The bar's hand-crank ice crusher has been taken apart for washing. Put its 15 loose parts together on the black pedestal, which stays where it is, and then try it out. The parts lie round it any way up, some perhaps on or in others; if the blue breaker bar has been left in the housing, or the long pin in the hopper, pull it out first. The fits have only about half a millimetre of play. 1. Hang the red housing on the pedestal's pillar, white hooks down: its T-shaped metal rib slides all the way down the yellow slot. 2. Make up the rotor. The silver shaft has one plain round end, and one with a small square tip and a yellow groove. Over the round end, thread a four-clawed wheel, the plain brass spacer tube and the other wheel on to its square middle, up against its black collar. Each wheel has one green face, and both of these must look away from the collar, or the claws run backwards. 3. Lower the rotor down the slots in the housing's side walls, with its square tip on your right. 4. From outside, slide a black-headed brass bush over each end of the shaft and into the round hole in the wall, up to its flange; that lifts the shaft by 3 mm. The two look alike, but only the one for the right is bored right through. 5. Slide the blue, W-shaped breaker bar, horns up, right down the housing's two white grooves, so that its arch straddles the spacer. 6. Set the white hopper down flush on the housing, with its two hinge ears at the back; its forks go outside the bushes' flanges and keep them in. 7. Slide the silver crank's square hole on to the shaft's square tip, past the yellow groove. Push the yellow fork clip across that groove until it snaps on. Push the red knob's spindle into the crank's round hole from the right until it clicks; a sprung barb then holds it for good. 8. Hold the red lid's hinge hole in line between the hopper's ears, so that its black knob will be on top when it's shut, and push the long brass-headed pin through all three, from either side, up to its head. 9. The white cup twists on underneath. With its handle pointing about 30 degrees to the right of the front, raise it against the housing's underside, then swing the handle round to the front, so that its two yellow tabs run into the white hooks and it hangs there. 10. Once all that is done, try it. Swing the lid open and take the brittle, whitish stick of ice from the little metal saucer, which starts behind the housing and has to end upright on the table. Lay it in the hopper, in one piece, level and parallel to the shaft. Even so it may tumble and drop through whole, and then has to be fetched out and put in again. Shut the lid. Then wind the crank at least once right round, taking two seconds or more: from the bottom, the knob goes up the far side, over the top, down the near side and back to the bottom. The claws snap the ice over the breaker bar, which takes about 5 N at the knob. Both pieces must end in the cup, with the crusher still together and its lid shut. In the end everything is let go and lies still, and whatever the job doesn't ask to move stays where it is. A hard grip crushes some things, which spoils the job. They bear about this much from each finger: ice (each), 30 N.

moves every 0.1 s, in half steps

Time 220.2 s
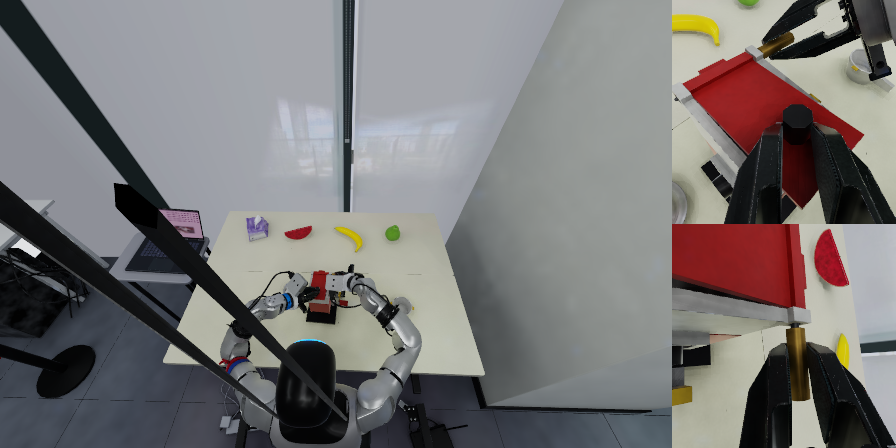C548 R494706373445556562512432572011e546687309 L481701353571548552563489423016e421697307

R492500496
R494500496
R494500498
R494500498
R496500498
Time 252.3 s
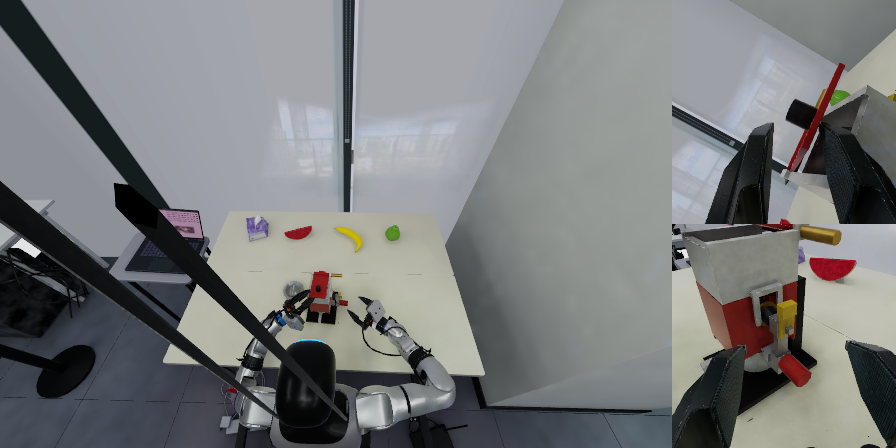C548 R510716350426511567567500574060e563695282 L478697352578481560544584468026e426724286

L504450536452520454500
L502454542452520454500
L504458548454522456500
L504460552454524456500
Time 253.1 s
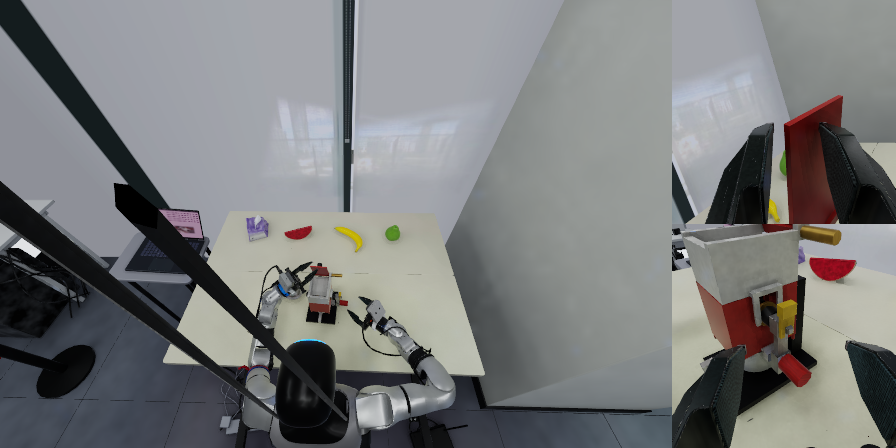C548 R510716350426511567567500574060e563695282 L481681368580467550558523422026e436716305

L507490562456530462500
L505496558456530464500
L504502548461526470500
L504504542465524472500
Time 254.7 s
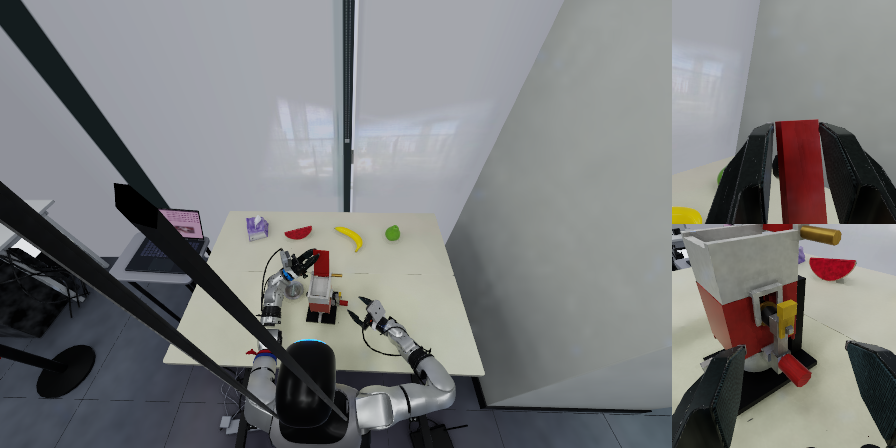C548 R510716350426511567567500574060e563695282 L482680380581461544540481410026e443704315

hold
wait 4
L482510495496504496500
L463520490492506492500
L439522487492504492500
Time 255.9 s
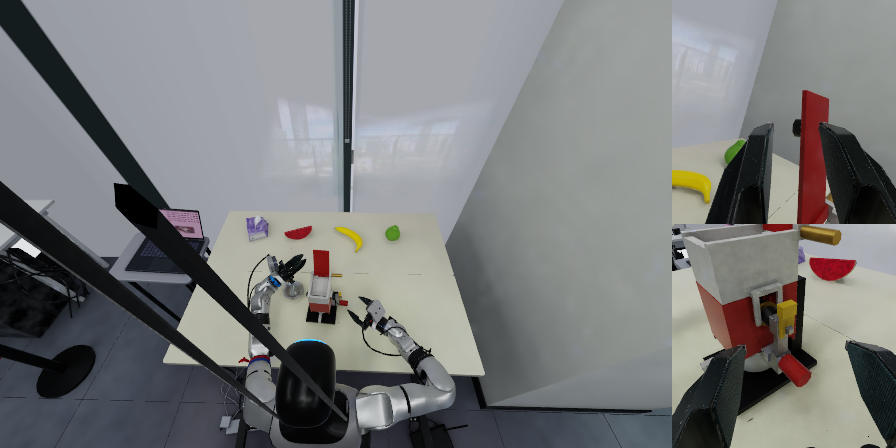C548 R510716350426511567567500574060e563695282 L470684378578467553543467416026e436709311

L478492497444472508500
L472506495439470517500
L468520495437472521500
L464536496437472527500
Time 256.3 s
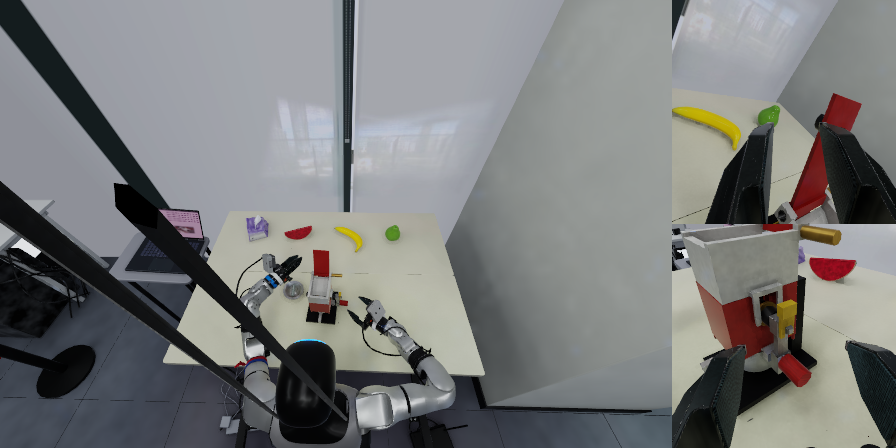C548 R510716350426511567567500574060e563695282 L466685378568498573561447441026e433708310

L462544494441474531500
L460564492444476539500
L462578492444478543500
L462600492444480547500
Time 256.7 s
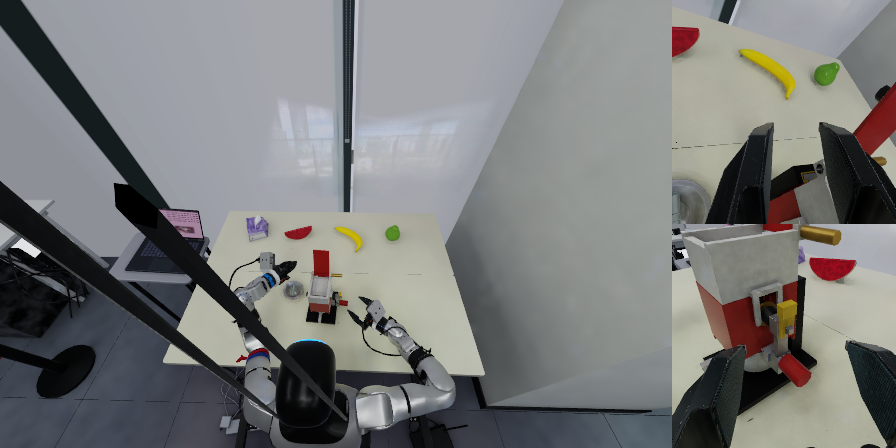C548 R510716350426511567567500574060e563695282 L459694378552537577581450469026e435701314

L464612492446482550500e496480504
L466628492452484554500
L476634493456488556500
L476640493464490554500
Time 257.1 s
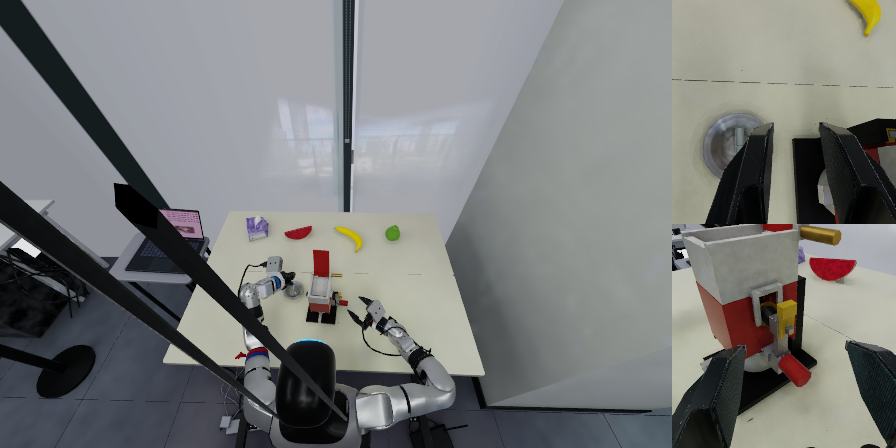C548 R510716350426511567567500574060e563695282 L454714377529569566595472488026e435700315

L472646495466488556500
L478630495474492547500
L486612497480496539500e506514498
L486572497489496523500e500508496
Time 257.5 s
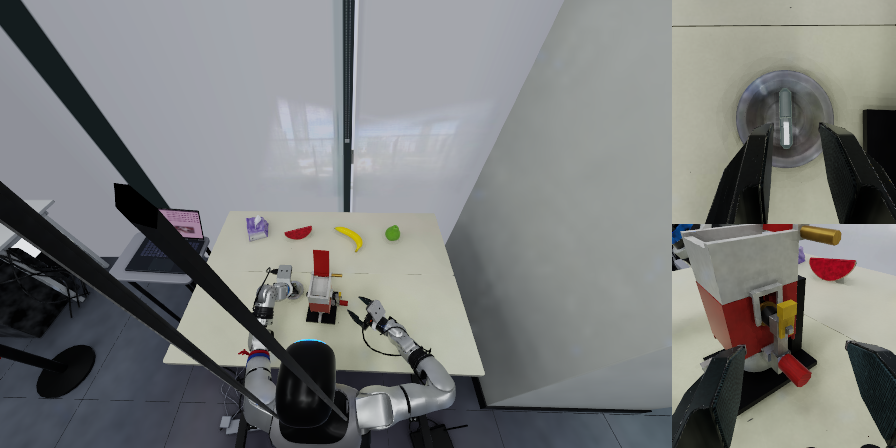C548 R510716350426511567567500574060e563695282 L451735376505583556600498494026e437702314

L492538496494498510500
L496514496
L494508496
L496508496
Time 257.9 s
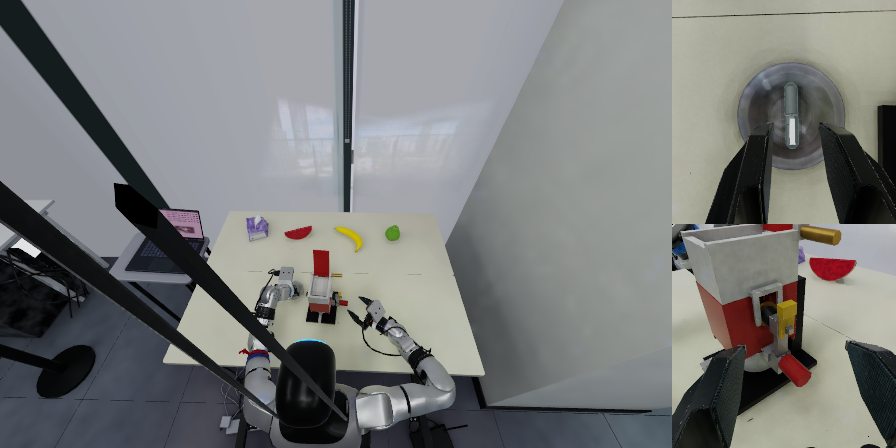C548 R510716350426511567567500574060e563695282 L451738376503583556600501494026e437703314

L496508496
L496506496
L498502498
hold
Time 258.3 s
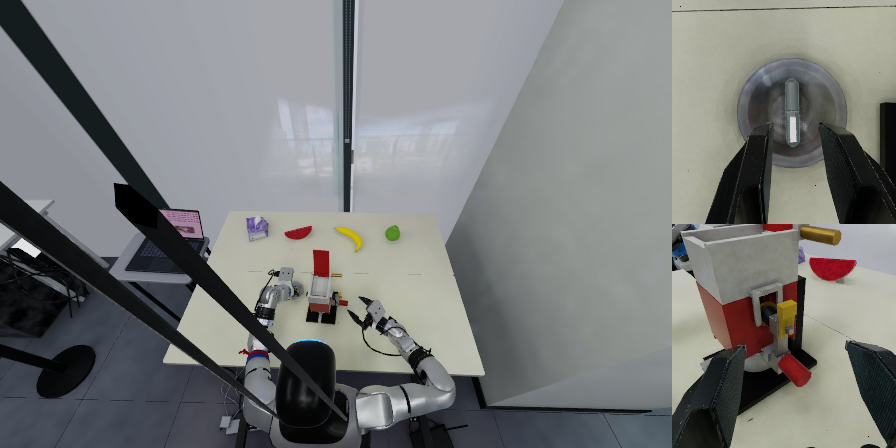C548 R510716350426511567567500574060e563695282 L451738376503583555600500494026e437703314

hold
hold
L500512506
L501524514500498500500
L501532520
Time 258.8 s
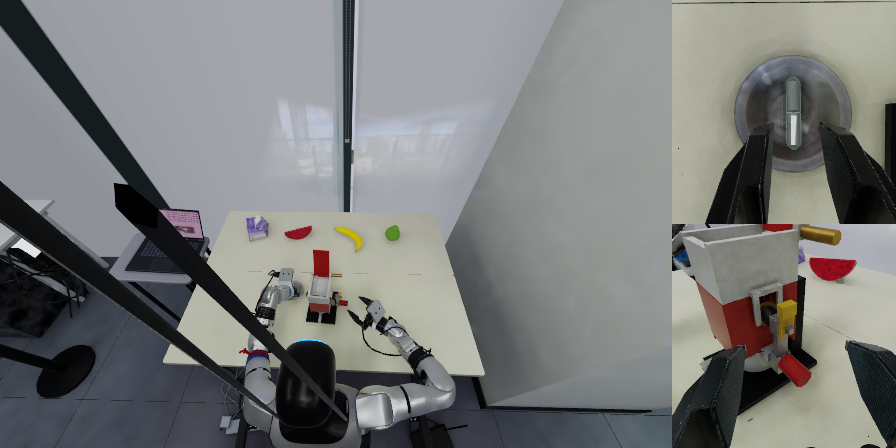C548 R510716350426511567567500574060e563695282 L451741377503584554600499495026e437703314

L501530522502498500500
L501524522
L501522520
L501518518
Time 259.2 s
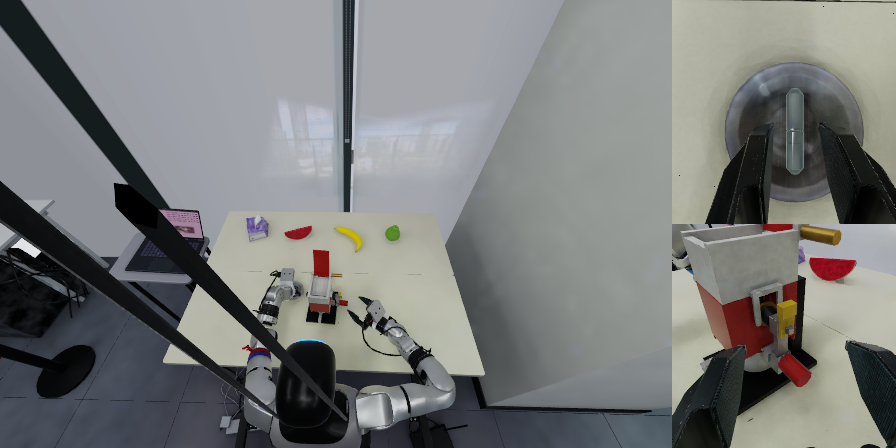C548 R510716350426511567567500574060e563695282 L451746380504584554600498496026e440701315

L501518516
L499510514
L499506512
L500502508
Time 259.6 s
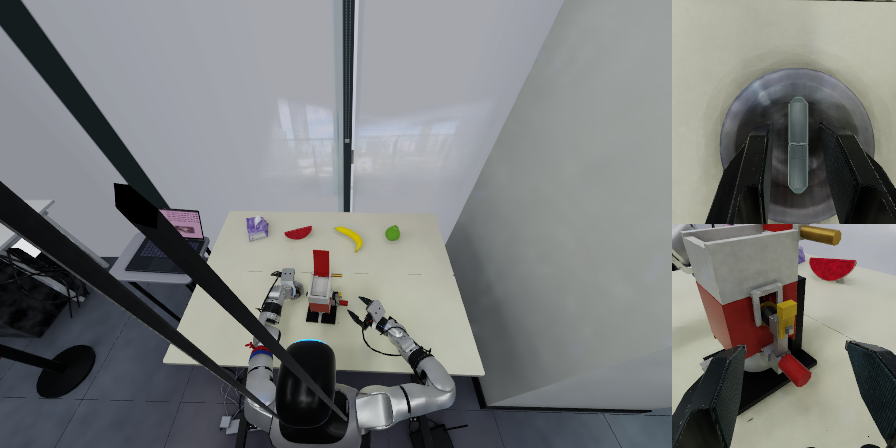C548 R510716350426511567567500574060e563695282 L451749381503584554600498497026e442700316

L500498506
L502496504502502504481
L502496504500502504481
L502494504502502504491
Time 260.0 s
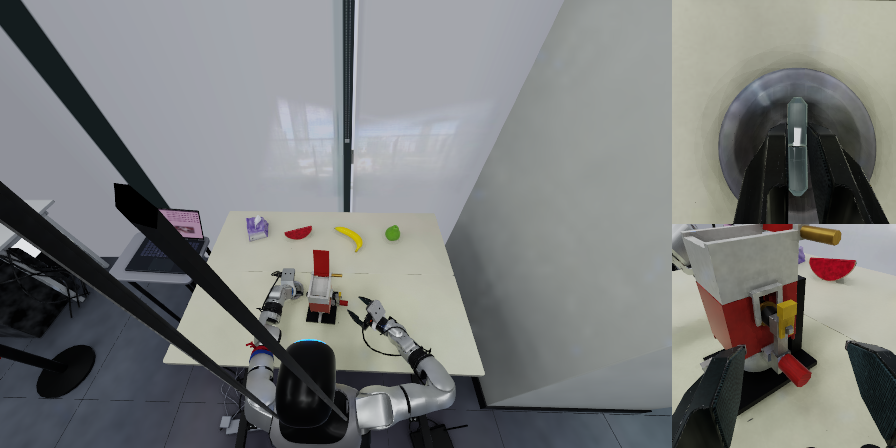C548 R510716350426511567567500574060e563695282 L451749382503584554600499497010e443699317

L500496504
L502496504
hold
L500492500
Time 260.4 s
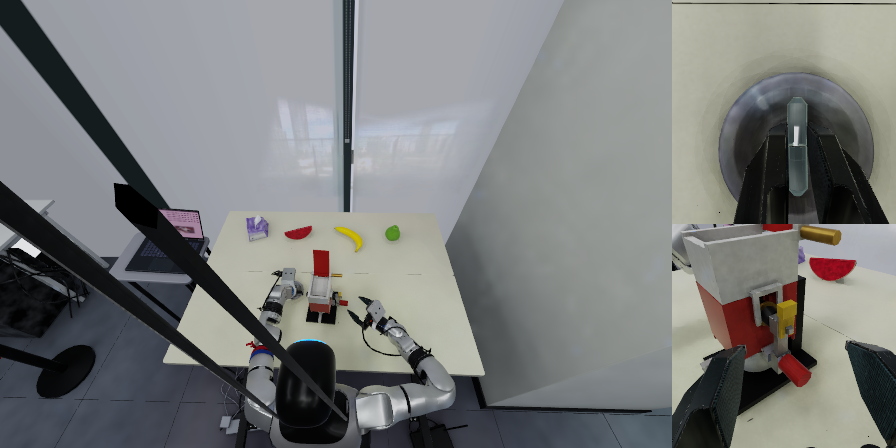C548 R510716350426511567567500574060e563695282 L451749382503584555600500496010e443699317

L500486500
L500462500
L500446500
L504456502
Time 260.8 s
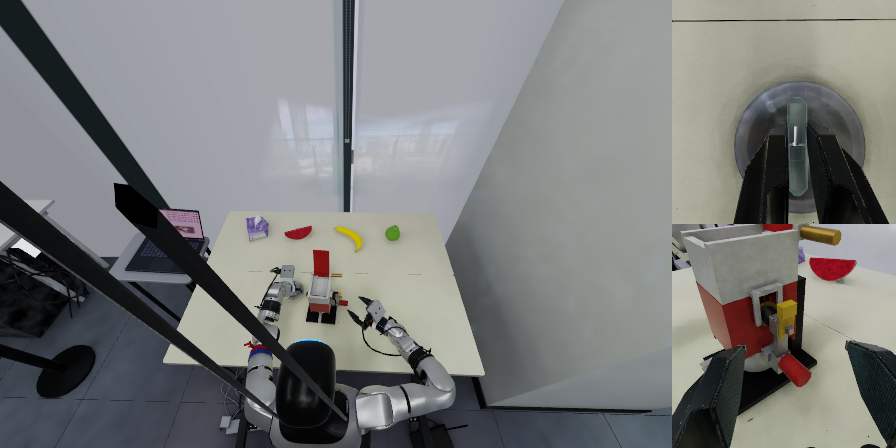C548 R510716350426511567567500574060e563695282 L450743382502584555600501496010e441698317

L506478500
L504494500
L504494502
L502496502
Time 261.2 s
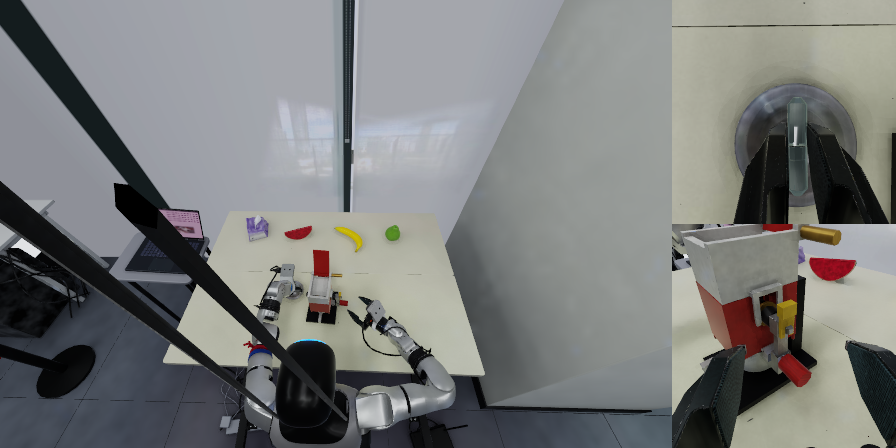C548 R510716350426511567567500574060e563695282 L451741382502584555600501496010e441697317

L502496500
hold
hold
hold
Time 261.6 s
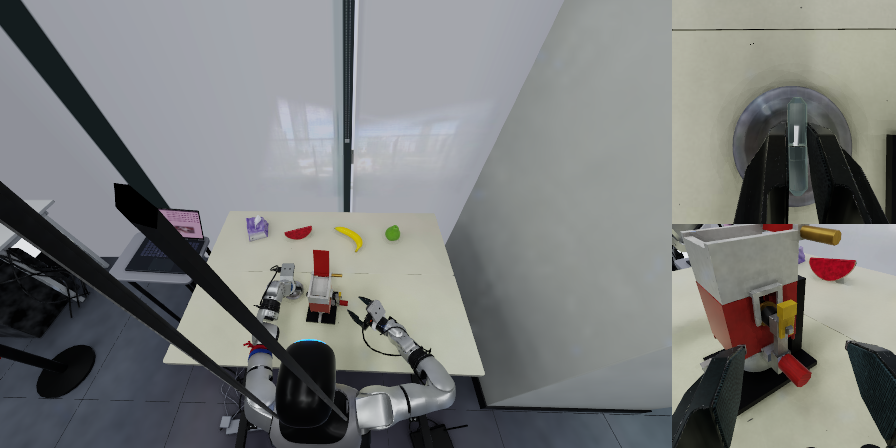C548 R510716350426511567567500574060e563695282 L451741382502584555600500496010e441697317

hold
L502468498506506498500
L506436498512512497500
L514396493520520497500
L524378491526526495500
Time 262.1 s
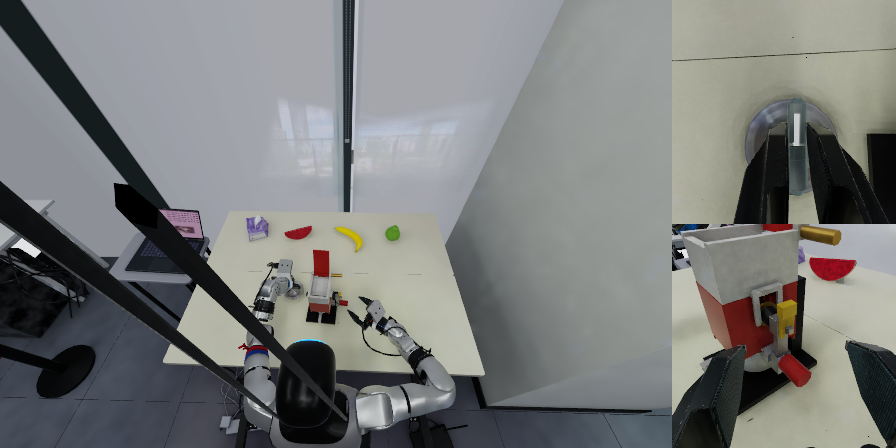C548 R510716350426511567567500574060e563695282 L451728382507578562599500489010e437696316

L529370485528532495500
L535370480530538497500
L547370476532546499500
L555374472532552499500
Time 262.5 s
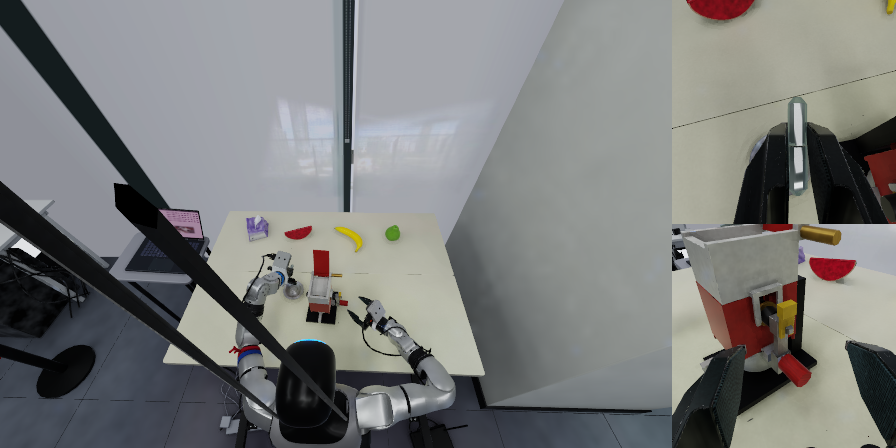C548 R510716350426511567567500574060e563695282 L456705379523565572594503467010e430690314

L562392463530558505500
L566406459528562509500
L570432457525566513500e471448477
L568452459523566517500e479454481
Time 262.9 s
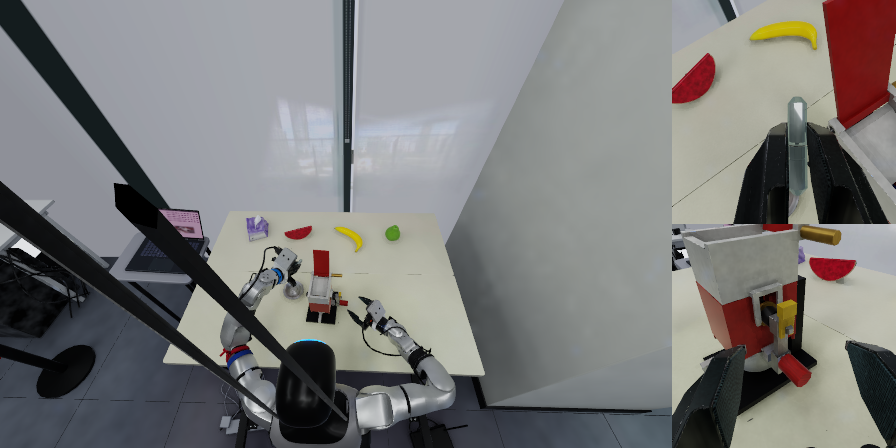C548 R510716350426511567567500574060e563695282 L466688372547554570575517436010e425680312

L566482459517566523500
L564500459515566527500
L554518464511562532500
L549528466510562534500
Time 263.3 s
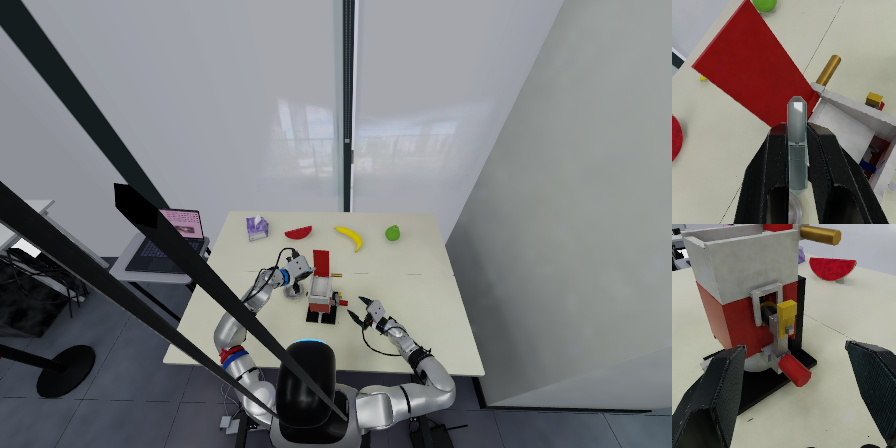C548 R510716350426511567567500574060e563695282 L477689364562559551540532414010e424676310

L541546472506558538500
L535556476504556542500
L519560487502546540500
L512560491500538538500
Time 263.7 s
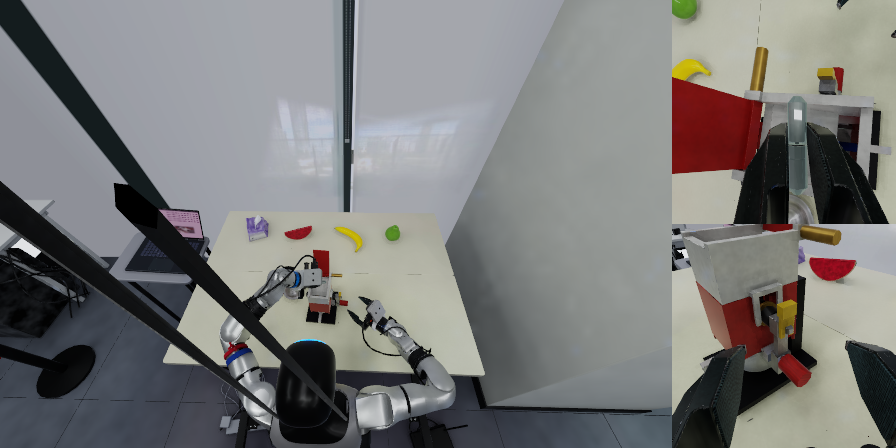C548 R510716350426511567567500574060e563695282 L484699359560574530499538407010e428675313

L502536500501522522500
L496510506502508510500
L494494508
L494492508
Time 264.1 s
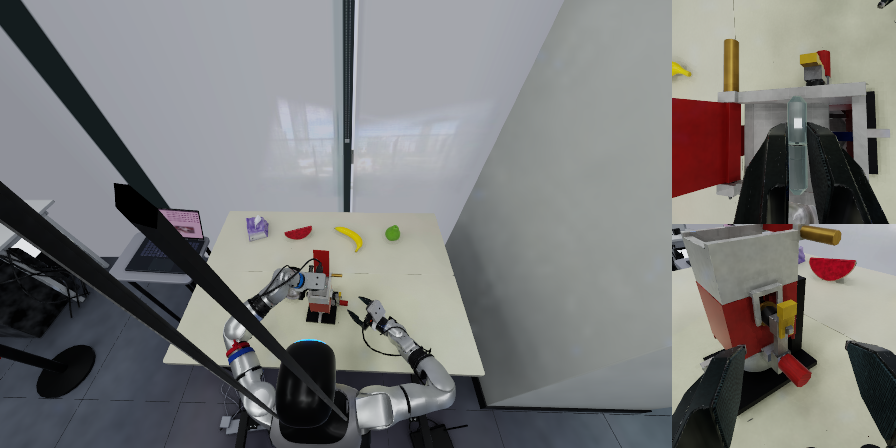C548 R510716350426511567567500574060e563695282 L484703358556579525489537408010e430676314

L498490506
L498490506
L500492506
L500492504
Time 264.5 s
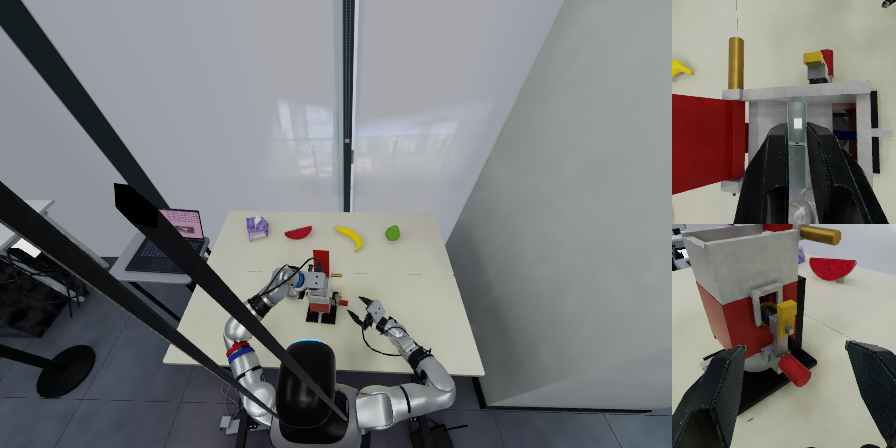C548 R510716350426511567567500574060e563695282 L483703359556578526490538408010e430676314

L500496502
hold
hold
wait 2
L500504500490500500500
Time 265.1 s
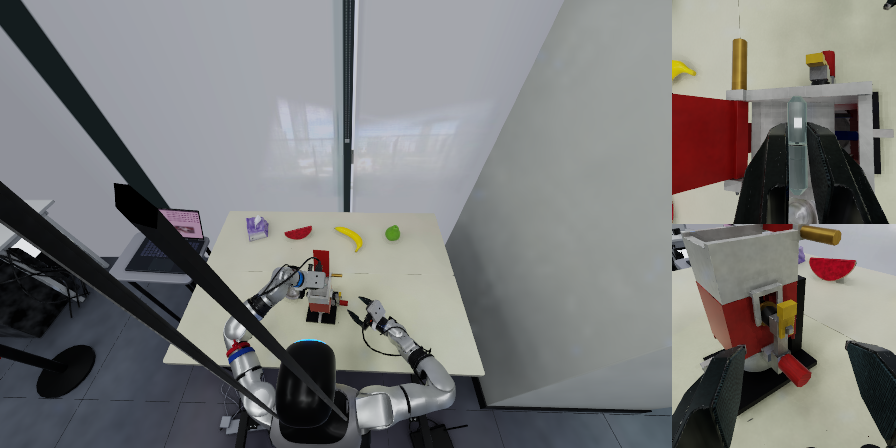C548 R510716350426511567567500574060e563695282 L483702359557578526490537408010e431675314

L500506498480500501500
L500510500474498501500
L498512498470498503500
L496514498476498503500
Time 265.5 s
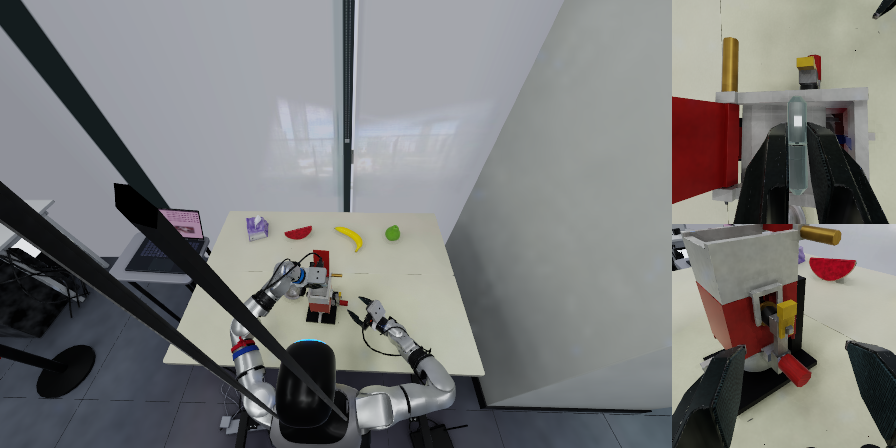C548 R510716350426511567567500574060e563695282 L484703359556581515491524403010e435675316

L494514500484498503500
L494516498490500502500
L498516498492500502500
L498518498494500500500
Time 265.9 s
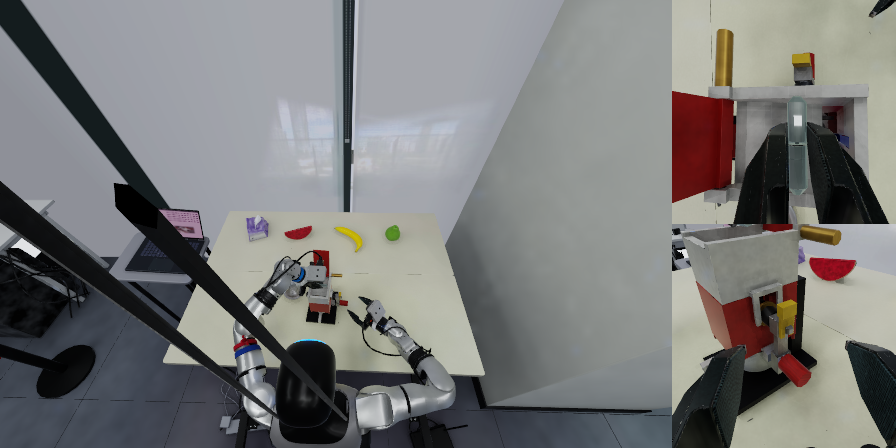C548 R510716350426511567567500574060e563695282 L484704359556582511491519402010e436675316

L498520498492500500500
L498520496494500502500
L498520498494500502500
L498524496
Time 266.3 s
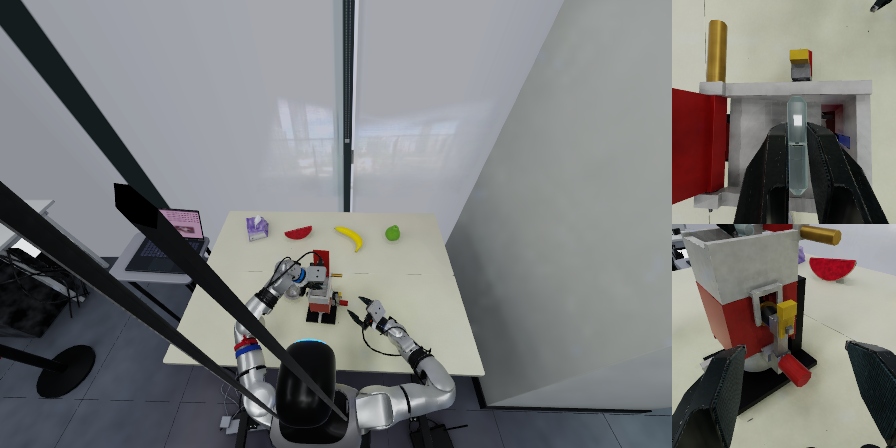C548 R510716350426511567567500574060e563695282 L484706359556583509491517402010e437676317

L500526496
L500524496
L498522500
L498518500e496496498
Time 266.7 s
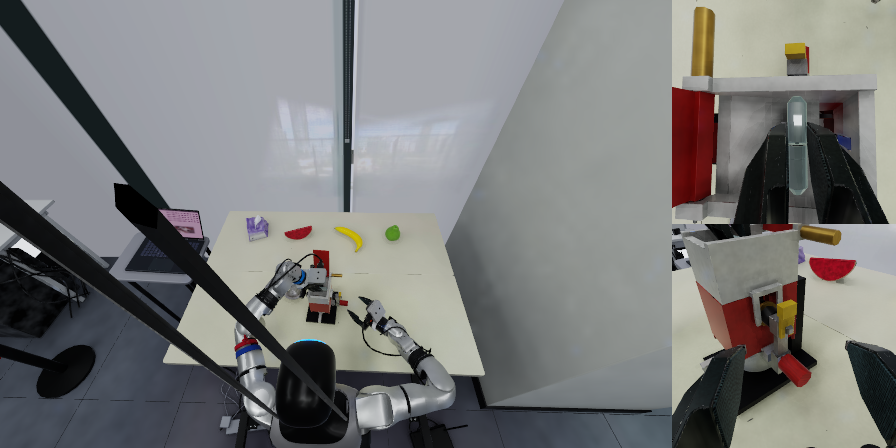C548 R510716350426511567567500574060e563695282 L483709359555583508491515402010e436677317

L498516500e496496498
L500512498
L502506498
L500506498
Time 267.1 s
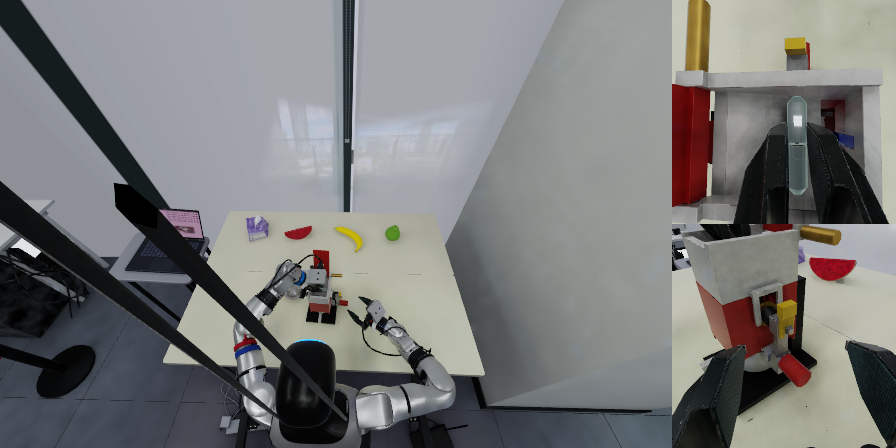C548 R510716350426511567567500574060e563695282 L483711359555583508491515402010e436677317

L500506498
hold
hold
hold
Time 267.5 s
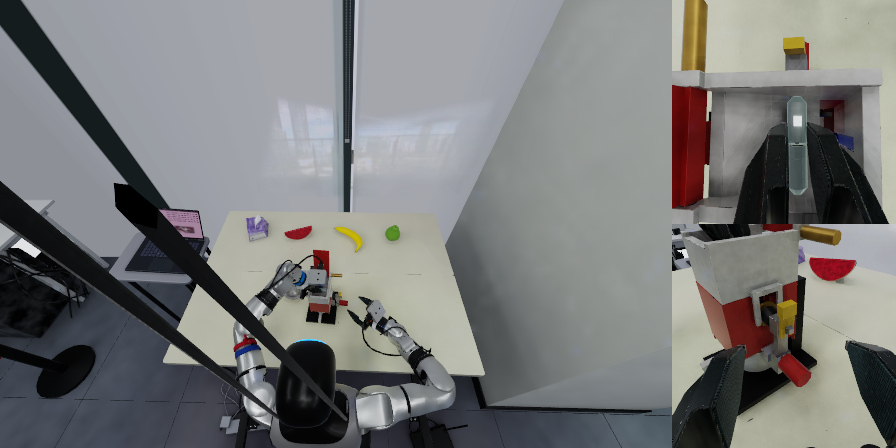C548 R510716350426511567567500574060e563695282 L483711358555583508491515402010e436677317

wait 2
L500504498
L500504498
hold
L500500500500500500505
